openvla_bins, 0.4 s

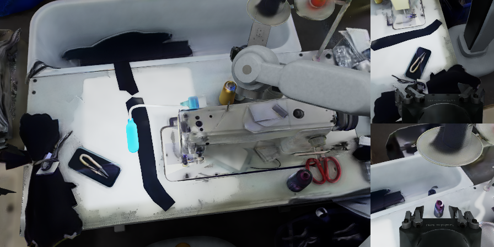R 178 -195 1021, 13 -28 95, 97 22 -7, 55. L -399 120 873, 42 34 84, -7 93 -35, 89. Camera 1075, 0 -35 -94

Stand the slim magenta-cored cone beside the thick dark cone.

128 134 150 122 140 161 133 128 128 128 128 128 128 224
